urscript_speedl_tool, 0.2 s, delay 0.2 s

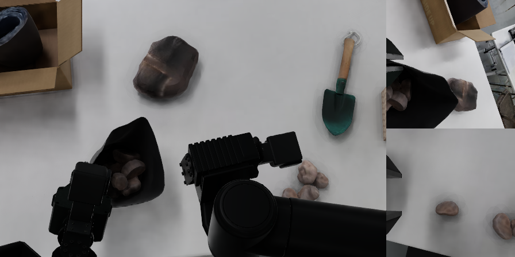R 18 914 206, -11 99 6, 25 9 -97, 43. L -169 878 211, -4 65 76, 96 23 -15, 9. Camera 1031, 0 95 31, 100 0 0

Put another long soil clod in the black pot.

speedl(in_tool([0.044, 0.015, 0.049, -0.08, 0.10, 0.11]), a=5) # right
rq_move(150) # right
speedl(in_tool([0.000, 0.000, 0.000, 0.00, 0.00, 0.00]), a=5) # left
rq_move(255) # left
